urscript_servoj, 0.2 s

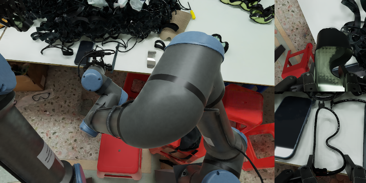R joints -34 -130 -110 -1 54 46, 607 85 18, 70 0 -71, 0 -100 0, 52. L joints -70 -123 -63 -92 84 -40, 696 387 217, -9 -15 -98, 87 -50 0, 40. Camera 98 -20 776, 41 -10 -91, -10 -99 6
servoj([-0.5918, -2.2638, -1.9158, -0.0226, 0.9468, 0.7953]) # right
rq_move(104) # right
servoj([-1.2150, -2.1392, -1.0983, -1.6139, 1.4622, -0.6990]) # left
rq_move(137) # left

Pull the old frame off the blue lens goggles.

servoj([-0.5931, -2.2675, -1.9174, -0.0158, 0.9473, 0.7939]) # right
rq_move(55) # right
rq_move(253) # left
